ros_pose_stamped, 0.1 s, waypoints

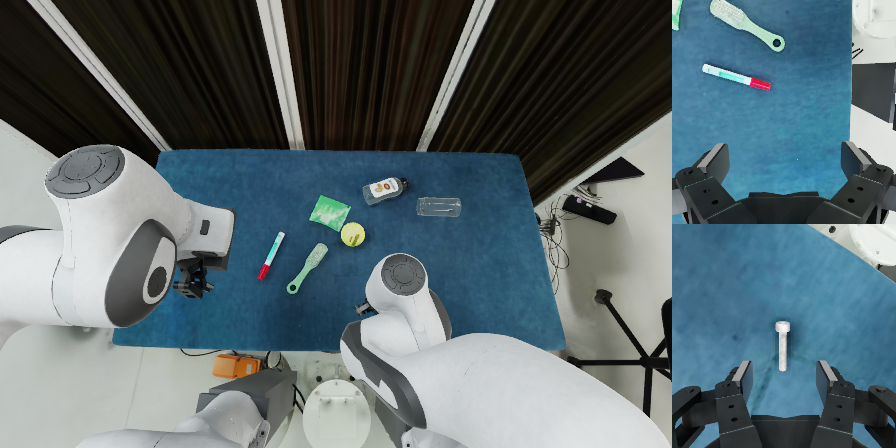R 303 -85 67, 0 0 -100, -56 83 0, 50. L 321 255 302, -3 -1 -100, -100 -2 3, 85. Camera 193 13 894, 35 3 -94, 7 -100 0
right_pose: {position: {x: 0.3028, y: -0.0846, z: 0.0669}, orientation: {x: 0.292, y: -0.956, z: -0.001, w: 0.002}}
right_gripper: {position: 0.0496}
left_pose: {position: {x: 0.3212, y: 0.2545, z: 0.3023}, orientation: {x: 0.713, y: -0.701, z: -0.007, w: 0.013}}
left_gripper: {position: 0.0850}

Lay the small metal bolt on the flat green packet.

right_pose: {position: {x: 0.3028, y: -0.0846, z: 0.0469}, orientation: {x: 0.296, y: -0.955, z: -0.001, w: 0.001}}
right_gripper: {position: 0.0404}
